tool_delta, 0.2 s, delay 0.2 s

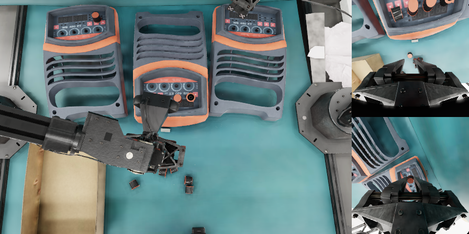R 170 534 403, -13 99 8, 50 -1 87, 20. L -48 600 40, 2 99 12, 99 0 -17, 34. Camera 675, 1 98 20, 100 -1 0

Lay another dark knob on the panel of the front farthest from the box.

R502507512500501501485 L499497507502501501501
